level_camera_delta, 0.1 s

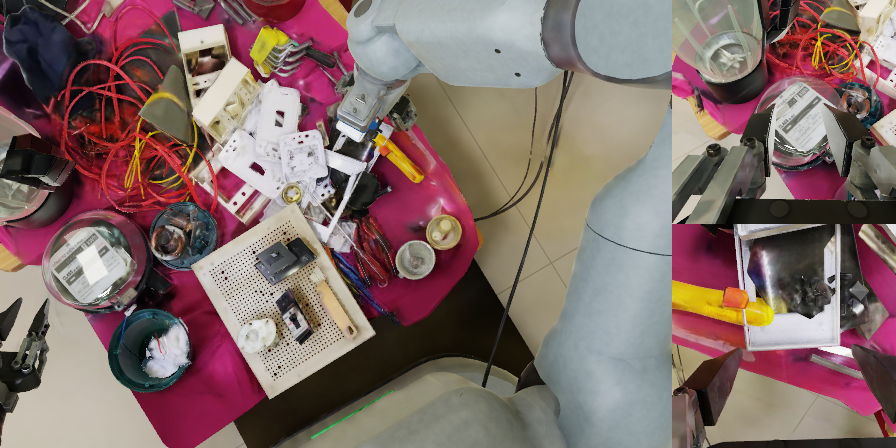R 59 999 316, -1 100 1, -86 -1 51, 81. L -380 818 13, 3 64 76, 100 0 -4, 33. Camera 1060, 0 99 14, 100 0 0

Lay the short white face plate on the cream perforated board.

R501515497499500500501 L500500500500500500501
